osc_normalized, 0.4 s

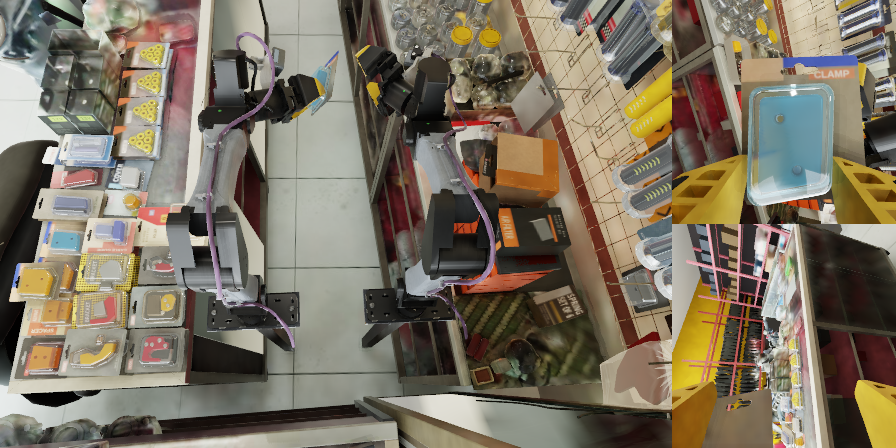R 455 -91 276, 78 59 -22, -2 -33 -94, 93. L 384 26 291, 40 -86 -32, -21 -43 88, 53. Camera -156 24 994, 35 -4 -94, -5 -100 3

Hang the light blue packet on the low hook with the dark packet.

[-0.297, 0.122, 0.017, 0.260, 0.066, 0.431, -1.00, -0.001, -0.005, 0.006, -0.006, -0.014, -0.001, 0.10]
